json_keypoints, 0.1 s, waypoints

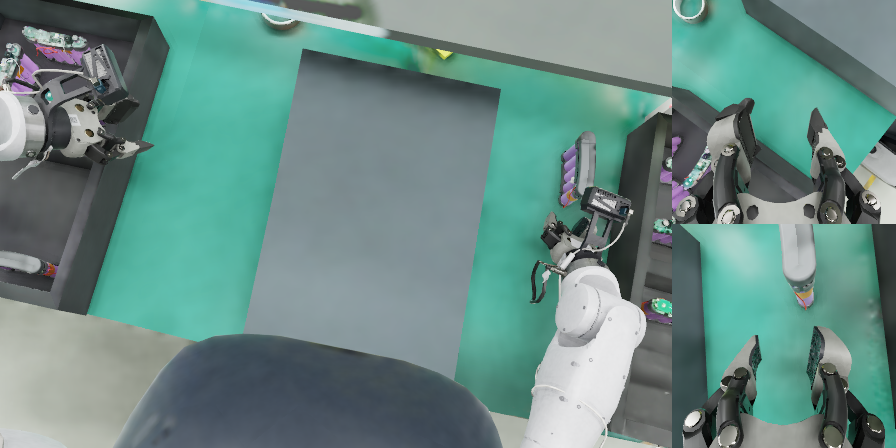R 502 -345 74, 74 6 -67, -8 -98 -19, 47. L 435 352 278, 42 -53 -74, -79 -62 0, 49. Camera 193 -3 1068, 21 5 -98, 23 -97 0
{"right": {"points": [413.3, -352.8, 154.1, 505.0, -312.2, 80.1, 499.3, -378.0, 67.5]}, "left": {"points": [385.1, 415.2, 366.6, 408.4, 330.3, 278.1, 462.5, 372.8, 278.2]}}

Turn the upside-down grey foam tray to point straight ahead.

{"right": {"points": [407.2, -330.3, 180.6, 497.3, -288.8, 105.1, 476.9, -347.9, 78.8]}, "left": {"points": [401.0, 364.4, 307.9, 392.9, 286.4, 210.8, 455.9, 313.3, 208.1]}}
